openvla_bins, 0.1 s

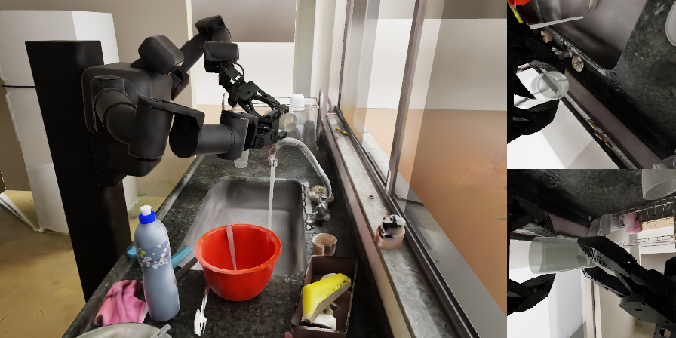R 121 -170 1205, 54 -32 77, 5 -91 -41, 65. L 78 -175 1232, 72 68 -10, 67 -66 33, 53. Camera 662, 0 -92 -38

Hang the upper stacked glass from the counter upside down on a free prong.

128 128 128 128 128 128 225 128 128 128 128 128 128 87
